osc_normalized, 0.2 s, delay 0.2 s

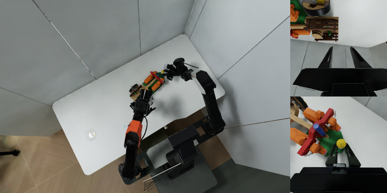R 503 -201 49, 51 57 -64, 74 -67 -1, 18. L 385 88 178, 48 15 -87, -31 95 -1, 49. Camera 119 148 1462, 20 -10 -98, -46 -89 0

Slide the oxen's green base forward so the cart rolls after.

[0.010, -0.038, 0.000, 0.000, 0.000, 0.000, 1.00, 0.000, 0.000, 0.000, 0.000, 0.000, 0.000, -0.05]
